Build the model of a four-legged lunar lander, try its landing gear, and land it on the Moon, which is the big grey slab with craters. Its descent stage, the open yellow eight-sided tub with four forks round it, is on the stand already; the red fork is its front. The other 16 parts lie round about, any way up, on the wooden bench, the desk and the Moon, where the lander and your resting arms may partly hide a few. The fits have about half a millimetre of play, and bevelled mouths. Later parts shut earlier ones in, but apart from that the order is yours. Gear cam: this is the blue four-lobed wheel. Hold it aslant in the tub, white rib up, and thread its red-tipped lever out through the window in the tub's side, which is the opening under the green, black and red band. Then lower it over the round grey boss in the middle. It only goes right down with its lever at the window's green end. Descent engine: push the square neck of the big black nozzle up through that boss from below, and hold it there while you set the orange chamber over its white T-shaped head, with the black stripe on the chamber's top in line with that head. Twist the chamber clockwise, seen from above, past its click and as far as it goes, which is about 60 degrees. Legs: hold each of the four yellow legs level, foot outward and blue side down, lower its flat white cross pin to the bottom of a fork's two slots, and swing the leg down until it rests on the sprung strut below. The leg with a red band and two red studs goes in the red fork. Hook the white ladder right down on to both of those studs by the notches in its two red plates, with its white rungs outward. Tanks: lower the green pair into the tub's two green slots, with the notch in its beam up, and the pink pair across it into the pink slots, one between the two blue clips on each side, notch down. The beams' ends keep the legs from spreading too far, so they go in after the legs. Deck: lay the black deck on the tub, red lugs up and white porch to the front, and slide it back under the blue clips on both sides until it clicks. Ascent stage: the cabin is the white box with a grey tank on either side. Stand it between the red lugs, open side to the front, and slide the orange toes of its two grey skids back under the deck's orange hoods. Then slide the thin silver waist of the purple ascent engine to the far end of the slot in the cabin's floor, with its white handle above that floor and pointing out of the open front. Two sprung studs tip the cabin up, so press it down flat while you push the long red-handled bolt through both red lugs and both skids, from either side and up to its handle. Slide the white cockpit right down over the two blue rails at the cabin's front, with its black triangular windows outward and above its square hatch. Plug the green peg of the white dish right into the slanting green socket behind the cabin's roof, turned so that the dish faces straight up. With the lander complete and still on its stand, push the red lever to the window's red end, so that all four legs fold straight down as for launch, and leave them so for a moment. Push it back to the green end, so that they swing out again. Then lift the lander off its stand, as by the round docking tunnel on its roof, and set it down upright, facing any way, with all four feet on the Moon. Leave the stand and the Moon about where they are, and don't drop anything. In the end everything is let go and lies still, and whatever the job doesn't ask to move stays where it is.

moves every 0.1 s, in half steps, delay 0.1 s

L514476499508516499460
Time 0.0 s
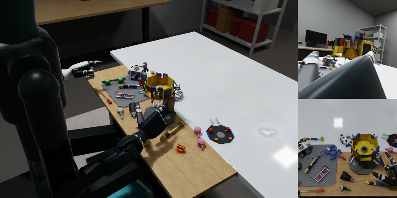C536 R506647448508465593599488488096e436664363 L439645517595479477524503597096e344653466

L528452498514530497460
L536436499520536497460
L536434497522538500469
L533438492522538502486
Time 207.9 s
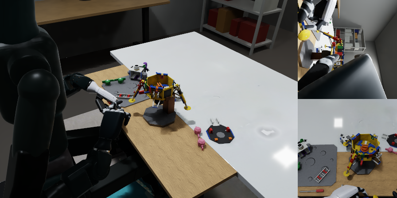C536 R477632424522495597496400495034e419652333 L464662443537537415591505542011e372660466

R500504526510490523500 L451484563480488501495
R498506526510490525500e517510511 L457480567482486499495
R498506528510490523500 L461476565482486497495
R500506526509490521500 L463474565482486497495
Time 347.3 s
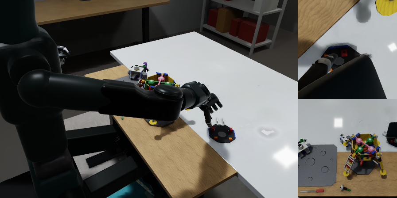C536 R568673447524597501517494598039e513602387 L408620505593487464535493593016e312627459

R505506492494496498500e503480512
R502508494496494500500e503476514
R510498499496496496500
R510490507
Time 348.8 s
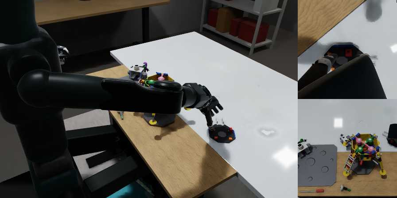C536 R570675445526597497514499599039e514599389 L408620505593487464535493593016e312627459

R502520498500496502500
R498522496
R496518496e499496514
R496518498e499494516
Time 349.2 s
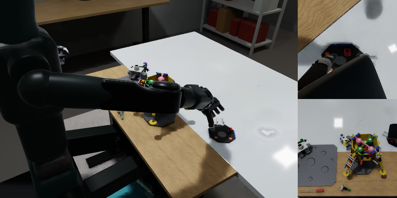C536 R571678445525597498513498599039e513601391 L408620505593487464535493593016e312627459

R504508504
R505506510
R502510504
R496510502
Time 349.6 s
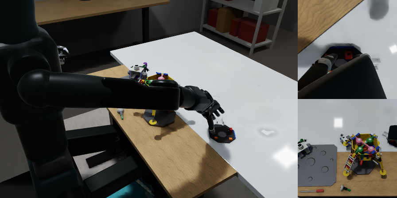C536 R572679445526597498512498599039e512601393 L408620505593487464535493593016e312627459

R494508500
R496506498
R496506498
R496506498
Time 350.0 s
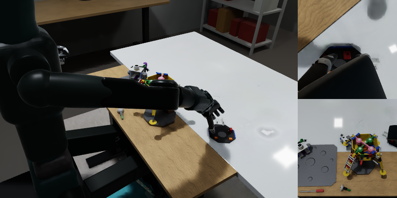C536 R571680445526597499512498599039e512601394 L408620505593487464535493593016e312627459

R496506498
hold
hold
hold
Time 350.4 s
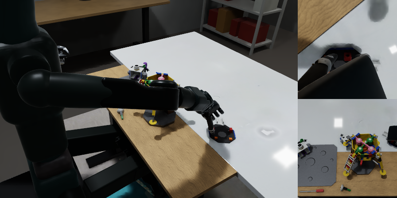C536 R571681445525597498512499599039e512602394 L408620505593487464535493593016e312627459

R500500500500500500465
R500500500500500500465
R500500500500500500491
R500500500500500500491
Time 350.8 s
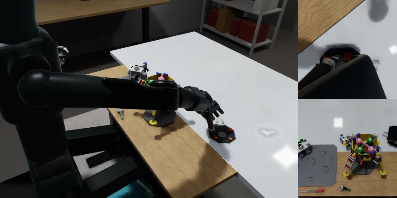C536 R571681445525597498512499599015e512600393 L408620505593487464535493593017e312627459

R500500500500500500491
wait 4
R500474500
R500450500
R501416508502494498491
R511388513506488494491
R507372519509482493491
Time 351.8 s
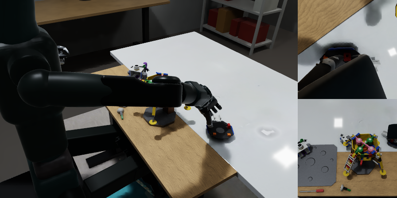C536 R568673446524597499507499600015e514594391 L408620505593487464535493593017e312627459

R501366518509478491491e510392471
R489366519509474491491e504386470
R484358525511474489491
R472360524511474489491
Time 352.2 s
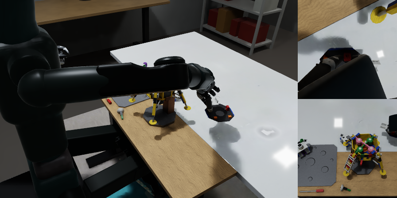C536 R564653450526596507490496599015e516577385 L408620505593487464535493593017e312627459

R461370515509472491491
R447382512509470493491e483402463
R441386510509470491491e476402466
R431390513509468491491
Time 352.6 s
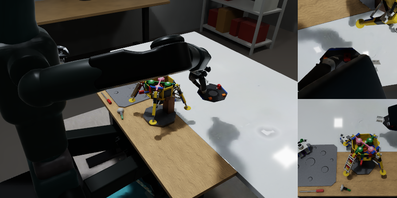C536 R554633453527595516469493595015e514561379 L408620505593487464535493593017e312627459

R421394516509464493491
R425422507504468494491
R432444501502474496491e473438486
R438456501500476496491e472440496
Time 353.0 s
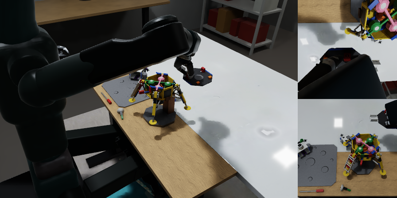C536 R538619454525594524448492585015e510549374 L408620505593487464535493593017e312627459

R435456511502474494491
R428458519504470494491
R439472510502474498491
R439482510500474498491e477460516
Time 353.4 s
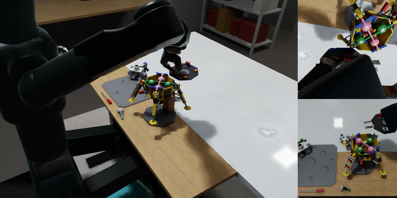C536 R525614455522594528433494574015e507541374 L408620505593487464535493593017e312627459

R433490511496472498491e474458528
R441488518498474496491
R438492527500472498491
R434510523496468498491e483478547
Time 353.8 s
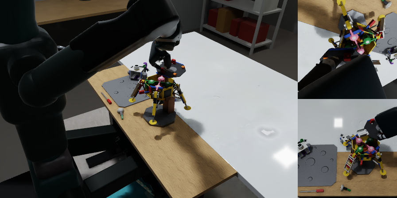C536 R514613456517594529421495561015e504536377 L408620505592487464535493593017e312627459

R447510518496476500491e480474549
R446514524494474498491
R442520530494468498491
R452522523494474500491
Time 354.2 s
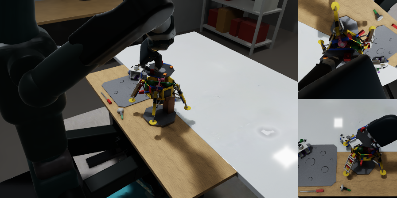C536 R504617459512595528411498546015e501534385 L408620505592487464535493593017e312627459

R458524521496480502491
R464526519496482500491e490504547
R466526520496482502491e490504547
R473522516496484500491
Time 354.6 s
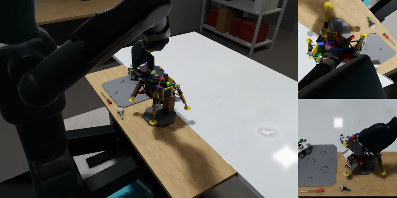C536 R496621462508596526406499533015e501535392 L408620505592487464535493593017e312627459

R479516516500488500491
R485510509500494500491
R489508507
R494510506500496500491
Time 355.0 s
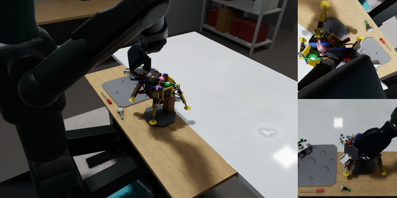C536 R493624464506597525404499527015e500536397 L408620505592487464535493593017e312627459

R496514506
R496514506
R496514506
R498510506502498500491
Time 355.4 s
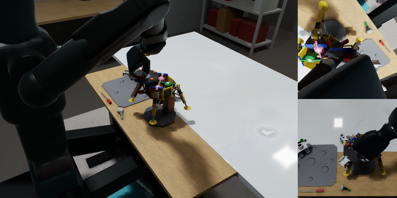C536 R492627464505597524403499525015e501538399 L408620505592487464535493593017e312627459

R498506504
R500502504
R500498506
R500498504
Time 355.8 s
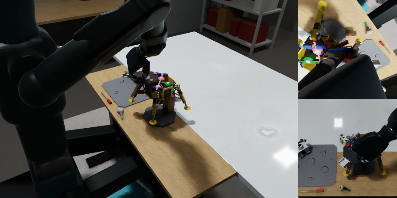C536 R492628464505597524403499524015e501539399 L408620505592487464535493593017e312627459

R500498504
R500498504
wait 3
R500506502
R500512502
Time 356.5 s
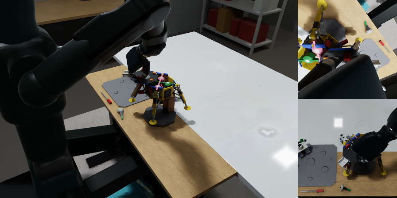C536 R492628465505597525403499524015e501539399 L408620505592487464535493593017e312627459

R500516502502502500491
R500514502
R500514498
R500514498
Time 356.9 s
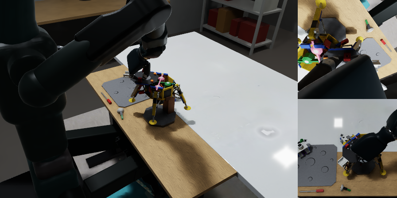C536 R492630466506596526403499525015e502540400 L408620505592487464535493593017e312627459

R500510498
R500506498
hold
hold
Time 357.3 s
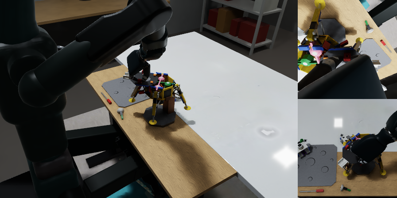C536 R492631466505596526403499525015e502541400 L408620505592487464535493593017e312627459

hold
R506502496
R511502493
R509500493
R515502493
R519502491
